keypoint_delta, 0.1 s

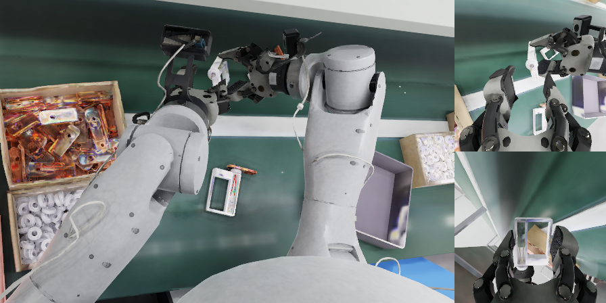R 295 730 376, -57 76 31, 42 59 -69, 61. L 236 666 315, 42 56 71, 88 -44 -17, 41. Camera 840, 36 89 27, 93 -38 0

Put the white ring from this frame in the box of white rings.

R500500500516524472483476528 L509511514505496499497500502
